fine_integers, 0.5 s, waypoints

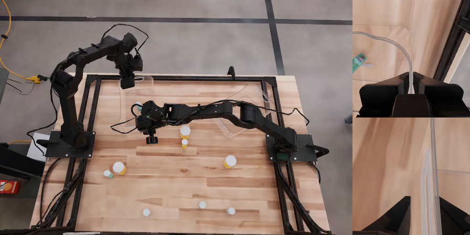R 68 180 81, 5 71 -70, 97 14 21, 17. L 311 238 81, -8 -19 -98, 98 15 -11, 4. Camera -302 8 1034, 40 1 -92, 2 -100 0
6777,17984,8118,-15880,-19961,-8822,1650,31095,23751,8138,19826,23379,-3007,419

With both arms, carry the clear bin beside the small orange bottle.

6948,18004,8144,-15974,-19879,-8825,0,31058,23717,8147,19826,23379,-3007,0
